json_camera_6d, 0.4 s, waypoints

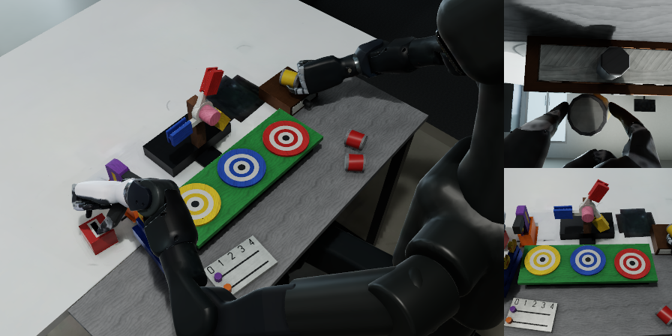R 113 -227 1438, -67 -20 72, -66 60 -44, 42, tips 12 92 170, 12 150 187, -2 93 119, -22 96 123, -41 100 123. L -327 114 1139, -27 75 60, -64 -61 47, 39, tips 31 101 166, 32 163 174, 30 105 106, 50 108 102, 68 113 99. Camera 1036, 0 -62 -78
{"right": {"position": [0.113, -0.227, 1.438], "rotation": [0.346, 0.771, 0.535, -0.661, 0.605, -0.444], "gripper": 0.042, "thumb": [0.012, 0.092, 0.170], "index": [0.012, 0.150, 0.187], "middle": [-0.002, 0.093, 0.119], "ring": [-0.022, 0.096, 0.123], "little": [-0.041, 0.100, 0.123]}, "left": {"position": [-0.327, 0.114, 1.139], "rotation": [-0.719, 0.257, -0.646, -0.641, -0.605, 0.472], "gripper": 0.039, "thumb": [0.031, 0.101, 0.166], "index": [0.032, 0.163, 0.174], "middle": [0.030, 0.105, 0.106], "ring": [0.050, 0.108, 0.102], "little": [0.068, 0.113, 0.099]}}

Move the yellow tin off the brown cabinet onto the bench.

{"right": {"position": [0.112, -0.226, 1.437], "rotation": [0.344, 0.772, 0.534, -0.661, 0.603, -0.446], "gripper": 0.024, "thumb": [0.012, 0.092, 0.170], "index": [0.012, 0.150, 0.187], "middle": [-0.002, 0.093, 0.119], "ring": [-0.022, 0.096, 0.123], "little": [-0.041, 0.100, 0.123]}, "left": {"position": [-0.326, 0.113, 1.140], "rotation": [-0.719, 0.257, -0.645, -0.640, -0.606, 0.472], "gripper": 0.046, "thumb": [0.031, 0.102, 0.166], "index": [0.032, 0.162, 0.174], "middle": [0.030, 0.105, 0.106], "ring": [0.050, 0.108, 0.102], "little": [0.068, 0.113, 0.099]}}
